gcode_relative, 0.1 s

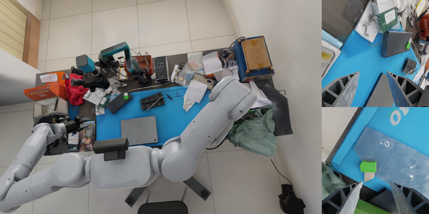R 144 -431 49, 21 -28 -94, 79 62 -1, 38. L 265 319 101, 30 -61 -74, 47 -58 67, 39. Camera 15 -232 1143, 26 10 -96, -11 -98 -14

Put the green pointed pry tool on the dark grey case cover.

T1 G91 G1 X0.0 Y0.0 Z0.0 A0.0 B0.0 C0.0 S38.2
T2 G91 G1 X0.0 Y0.0 Z0.0 A0.0 B0.0 C0.0 S39.2
